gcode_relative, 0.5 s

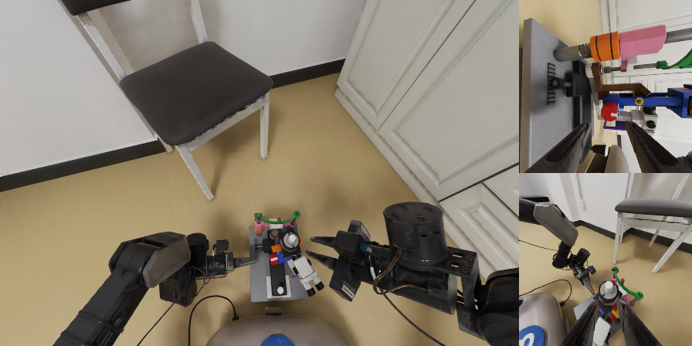R 299 -69 414, 37 61 -71, 86 -51 1, 23. L 303 58 166, 11 -98 -19, 0 -19 98, 43. Camera 230 40 823, 51 0 -86, -1 -100 0

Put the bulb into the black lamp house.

T1 G91 G1 X-3.0 Y-7.1 Z7.8 A0.0 B0.0 C0.0 S22.6
T2 G91 G1 X0.0 Y0.0 Z0.0 A0.0 B0.0 C0.0 S43.7
